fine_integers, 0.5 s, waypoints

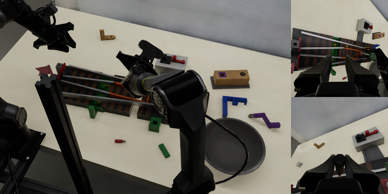R 354 10 173, 83 30 -47, 5 -88 -46, 19. L 292 247 207, 40 -43 -81, 28 -78 56, 28. Camera -360 -317 960, 57 25 -78, 40 -92 0
35425,963,17283,-23554,2506,-12802,1888,29151,24678,20696,25144,5225,4326,2794

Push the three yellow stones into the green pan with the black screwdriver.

35366,2081,17375,-23529,2528,-12898,0,29151,24680,20698,25147,5235,4308,2826
